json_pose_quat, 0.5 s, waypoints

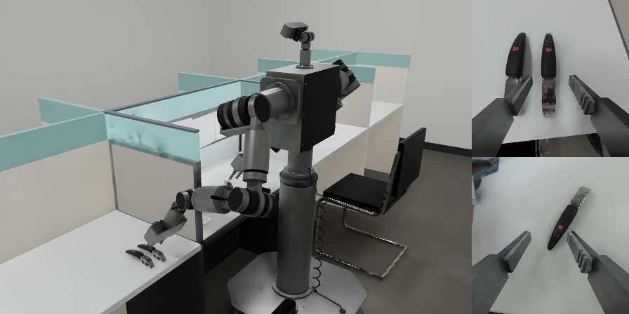R 390 -57 88, 54 15 -83, -8 -97 -23, 43. L 288 581 55, 57 -5 -82, -8 -100 0, 45. Camera -761 1504 906, 55 -76 -34, -81 -59 0
{"right": {"position": [0.390, -0.057, 0.088], "rotation": [0.100, -0.954, 0.072, -0.274], "gripper": 0.043}, "left": {"position": [0.288, 0.581, 0.055], "rotation": [0.013, 0.953, -0.037, 0.301], "gripper": 0.045}}

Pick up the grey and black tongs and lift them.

{"right": {"position": [0.399, -0.078, 0.070], "rotation": [0.091, -0.938, 0.186, -0.277], "gripper": 0.044}, "left": {"gripper": 0.046}}
